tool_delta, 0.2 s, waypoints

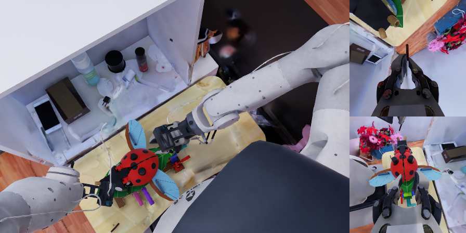R -61 902 178, -79 50 -36, -41 0 91, 27. L -309 932 30, -16 99 -3, -10 -4 -99, 3. Camera 1150, 0 95 30, 100 0 0

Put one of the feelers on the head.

R500500500500500500501 L494473477501488489497
